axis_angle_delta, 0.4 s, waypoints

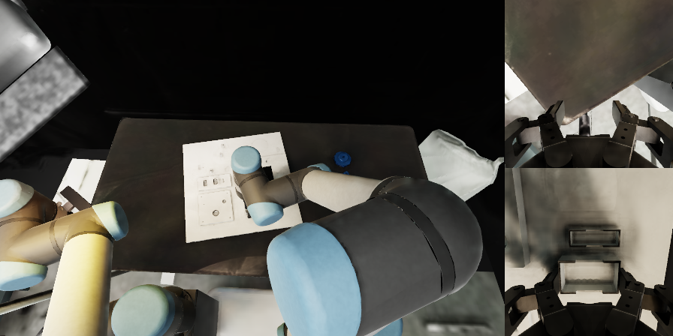R 337 32 23, 0 0 -100, -99 -17 0, 63. L 180 469 143, 0 0 -100, -58 -81 0, 58. Camera -16 2 894, 49 2 -87, 2 -100 -2

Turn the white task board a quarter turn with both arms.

right position: -0.2 -0.1 0.5; rotation: -0.59 -0.80 0.13 0.1; gripper: 2.3
left position: 0.1 -0.3 -0.2; rotation: -0.39 0.92 -0.05 0.1; gripper: 5.8
